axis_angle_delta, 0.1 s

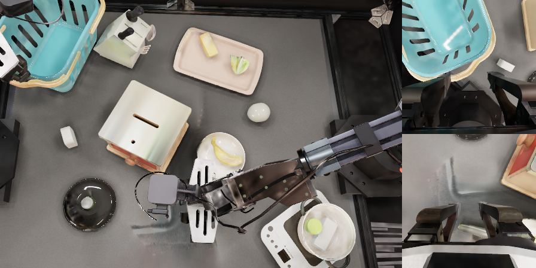R -116 5 86, 0 36 -93, 100 -6 -2, 27. L 141 330 188, 12 -11 -99, -70 -71 -1, 52. Camera -183 40 781, 30 -10 -95, -4 -99 10

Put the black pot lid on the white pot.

right position: 0.5 2.9 0.8; rotation: 0.86 0.21 0.46 2.9; gripper: 2.8
left rotation: 0.93 0.11 0.35 0.1
